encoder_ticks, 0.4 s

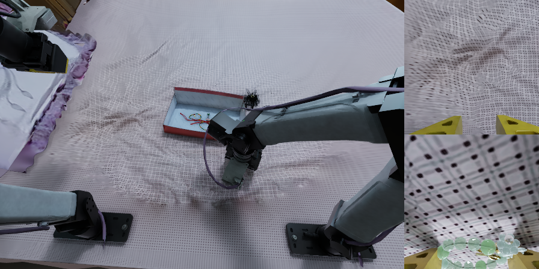R joints 52 100 54 -39 19 -105, 225 -109 13, 31 -14 -94, 40 92 -1, 44. L joints 14 77 99 -83 5 12, 278 361 310, 49 2 -87, 1 -100 -2, 22. Camera -69 -5 548, 59 6 -81, 6 -100 -3
2642,3185,2661,1600,2267,853,44,2203,2927,3172,1105,2110,2182,22

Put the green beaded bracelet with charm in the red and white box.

2637,3178,2787,1409,2226,1031,0,2203,2927,3172,1105,2110,2182,23
